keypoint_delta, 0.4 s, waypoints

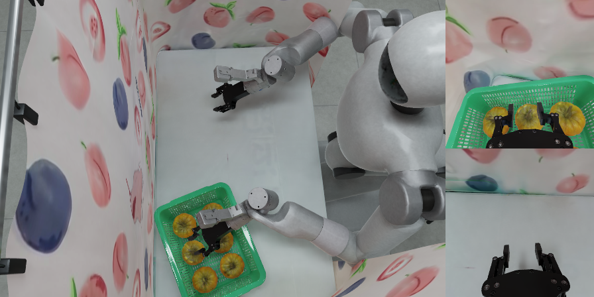R -18 1133 519, -74 67 -10, -14 0 99, 43. L -78 1132 55, -75 49 -45, -41 19 89, 40. Camera 1294, 0 95 30, 100 0 0

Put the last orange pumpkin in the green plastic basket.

done
